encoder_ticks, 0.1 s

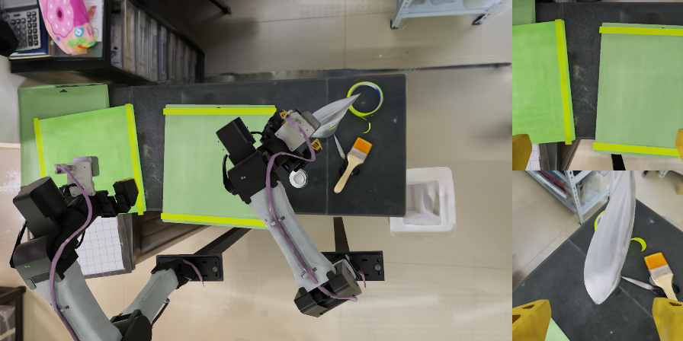R joints 29 101 97 -75 42 74, 365 -153 231, 45 -51 -73, -76 -65 0, 70. L joints 14 78 98 -84 6 12, 275 280 308, 46 0 -89, 0 -100 0, 94. Camera 289 -211 1055, -1 20 -98, -6 -98 -20
2379,3199,3157,1190,2523,2892,70,2205,2933,3162,1097,2116,2187,94

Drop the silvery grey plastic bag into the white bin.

2377,3198,3161,1178,2538,2887,70,2205,2933,3162,1097,2116,2187,94
